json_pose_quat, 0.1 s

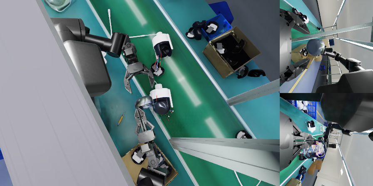R 207 -100 382, -3 100 -7, 98 5 19, 3. L 248 -25 402, -1 -100 -5, -99 1 -16, 103. Camera 183 -213 1206, 6 23 -97, 97 -26 0
{"right": {"position": [0.207, -0.100, 0.382], "rotation": [0.442, -0.454, -0.572, -0.520], "gripper": 0.003}, "left": {"position": [0.248, -0.025, 0.402], "rotation": [0.448, 0.466, -0.554, 0.525], "gripper": 0.103}}

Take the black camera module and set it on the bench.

{"right": {"position": [0.208, -0.096, 0.385], "rotation": [0.444, -0.453, -0.567, -0.526], "gripper": 0.000}, "left": {"position": [0.248, -0.029, 0.405], "rotation": [0.448, 0.460, -0.552, 0.531]}}
